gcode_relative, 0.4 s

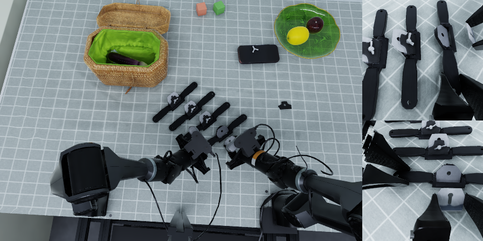R 191 -131 33, 50 44 -75, 66 -75 1, 44. L 174 -37 20, 44 -53 -73, -76 -65 2, 24. Camera -4 32 878, 30 1 -95, 5 -100 0

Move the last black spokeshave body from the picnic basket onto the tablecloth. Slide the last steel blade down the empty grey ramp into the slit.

T1 G91 G1 X0.1 Y0.0 Z0.0 A0.0 B0.0 C0.0 S39.3
T2 G91 G1 X-0.3 Y-0.4 Z-0.3 A0.0 B0.0 C0.0 S1.0
